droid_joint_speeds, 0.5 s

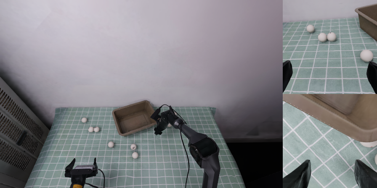R joints 24 114 -86 -1 56 -27, 396 -126 91, 15 6 -99, 77 -63 8, 55. L joints 3 -1 1 1 24 2, 175 308 155, 94 6 -34, 3 -99 -10, 100. Camera -79 31 950, 68 -3 -73, -2 -100 2

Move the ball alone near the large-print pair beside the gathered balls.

[-0.36, 0.29, -0.45, 0.03, 0.15, -0.35, 0.44, 0.00, 0.00, 0.00, 0.00, 0.00, 0.00, 0.00]
